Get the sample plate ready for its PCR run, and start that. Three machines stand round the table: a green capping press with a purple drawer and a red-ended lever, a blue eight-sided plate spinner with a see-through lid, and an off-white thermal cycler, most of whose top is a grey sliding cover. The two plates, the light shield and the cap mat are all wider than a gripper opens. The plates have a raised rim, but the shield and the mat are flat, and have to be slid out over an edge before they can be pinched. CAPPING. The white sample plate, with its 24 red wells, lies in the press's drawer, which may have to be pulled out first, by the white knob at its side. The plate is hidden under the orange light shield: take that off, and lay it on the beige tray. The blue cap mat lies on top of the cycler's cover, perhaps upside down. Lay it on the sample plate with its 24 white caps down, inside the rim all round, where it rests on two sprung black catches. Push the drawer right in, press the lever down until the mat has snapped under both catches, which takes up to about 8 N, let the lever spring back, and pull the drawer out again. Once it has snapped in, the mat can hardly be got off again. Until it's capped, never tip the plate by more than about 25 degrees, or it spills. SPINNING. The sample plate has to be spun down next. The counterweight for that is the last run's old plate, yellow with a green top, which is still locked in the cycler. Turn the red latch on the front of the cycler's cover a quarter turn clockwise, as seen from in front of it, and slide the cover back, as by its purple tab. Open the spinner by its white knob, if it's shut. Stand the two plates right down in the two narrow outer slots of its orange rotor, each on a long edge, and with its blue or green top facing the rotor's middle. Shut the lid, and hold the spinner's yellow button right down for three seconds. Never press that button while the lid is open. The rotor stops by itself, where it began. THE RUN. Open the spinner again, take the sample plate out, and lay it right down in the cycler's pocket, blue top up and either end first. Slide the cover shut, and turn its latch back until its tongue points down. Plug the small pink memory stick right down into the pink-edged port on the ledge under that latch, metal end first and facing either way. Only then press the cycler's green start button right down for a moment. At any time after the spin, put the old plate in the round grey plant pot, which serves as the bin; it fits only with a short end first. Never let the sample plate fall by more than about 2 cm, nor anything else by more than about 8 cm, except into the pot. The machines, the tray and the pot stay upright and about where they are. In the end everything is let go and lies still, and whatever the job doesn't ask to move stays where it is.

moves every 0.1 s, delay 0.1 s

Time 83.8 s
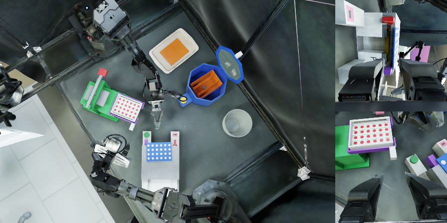C581 R459789267532567567589502455042 L495789277514519403496598518022

L499493479497502498500
L500492481498502498500
L500492483498502498500
L499492485498501498500
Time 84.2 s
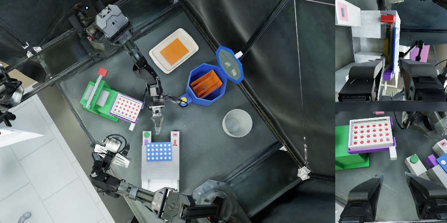C581 R459789267532567567589502455042 L495790272513518402497598518022

L499492485497501498500
L499492484497501498500
L499491486497502498500
L499490489498502498500
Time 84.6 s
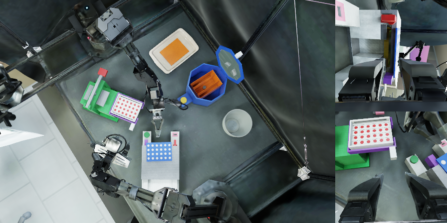C581 R459789267532567567589502455042 L495791269513517402497598517022

L499489491498502498500
L498489492498501498500
L498490493
L498490493498501498500
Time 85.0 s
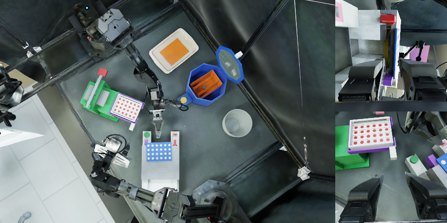C581 R459789267532567567589502455042 L495791268513517402497599517022

L498491494
L499493496
L500494498
L501494500
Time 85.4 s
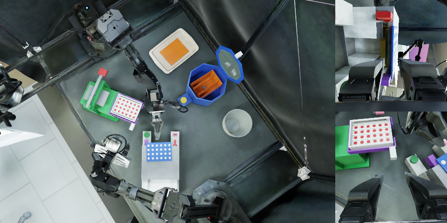C581 R459789267532567567589502455042 L495790266512516402498599516022

L501496500
L501496500
L501497500
L500497500
hold
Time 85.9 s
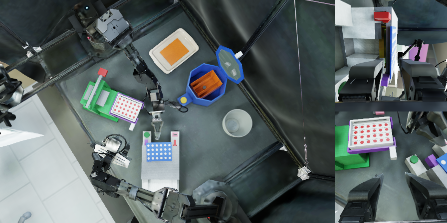C581 R459789267532567567589502455042 L495789266512516402499599516022

hold
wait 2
L501501492
L502501483
L501504481
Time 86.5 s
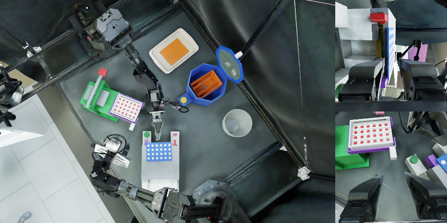C581 R459789267532567567589502455042 L496788265513515402500599515022

L499511485
L500511492501500503500
L500511497501500503500
L499511499
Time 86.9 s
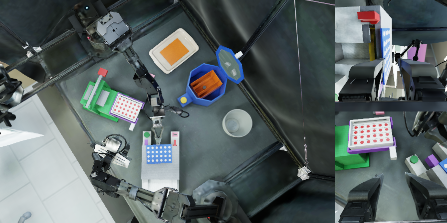C581 R459789267532567567589502455042 L496787260512514402501599514022

L499511500502500503500
L499511500502500502478
L498511500501500502478
L499509500501500502491
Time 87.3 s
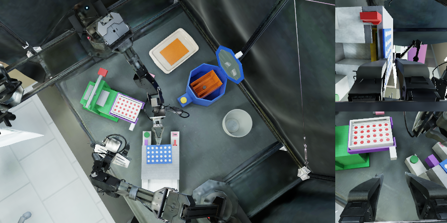C581 R459789267532567567589502455042 L496788260512514402500599514005

L498504499
hold
hold
L500492500
L500481500
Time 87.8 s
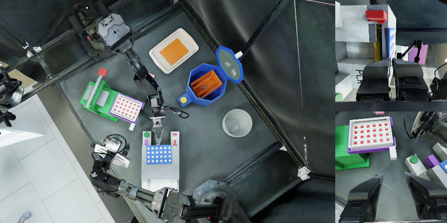C581 R459789267532567567589502455042 L496789260512515402498599515000

L499469502
L498458503
L495451508498500498500
L492451513
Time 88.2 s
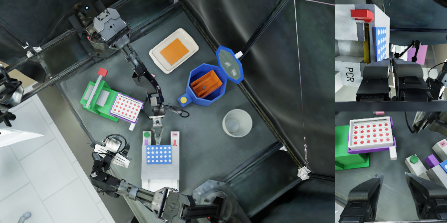C581 R459789267532567567589502455042 L495783260512516402497599516000

L488448518
L487448522
L491465517498496520500
L497484510495493542500
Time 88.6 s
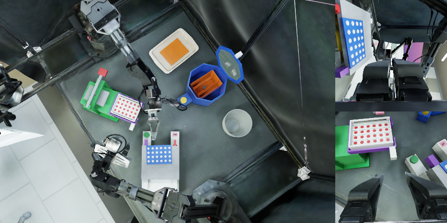C581 R459789267532567567589502455042 L491764265511515402493599514000

L499498506494491555500
L501500505493490557500
L502500505493490558500
L501501504493490559500
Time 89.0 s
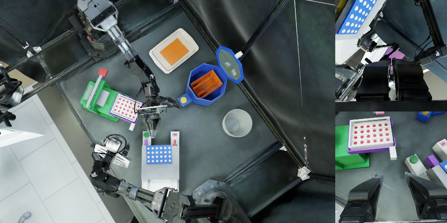C581 R459789267532567567589502455042 L490761266511515402439579505000

L500502504493491559500
L500502504493490559500
L500502504493490559500
L499502503493491560500
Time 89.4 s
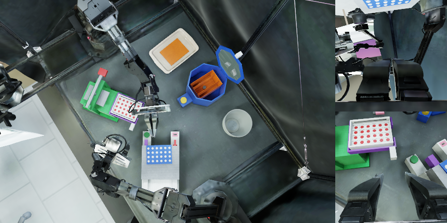C581 R459789267532567567589502455042 L491761266511514402401505489000

L498502502493491560500
L498501502493491559500
L489504514498497544500
L481507527503504529500
